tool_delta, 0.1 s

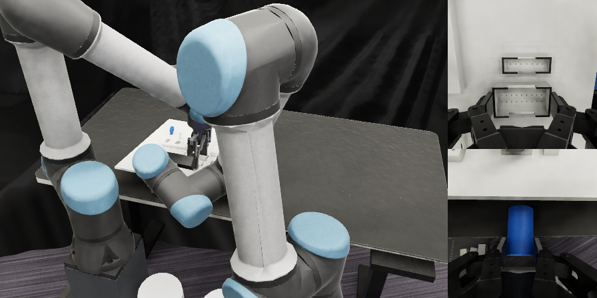R -111 805 875, 16 87 47, 95 0 -31, 31. L -71 767 1021, -6 98 -19, -30 -20 -93, 64. Camera 840, 0 58 81, 100 0 0

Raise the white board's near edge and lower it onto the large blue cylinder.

R510498506500500500469 L500500500500500500460
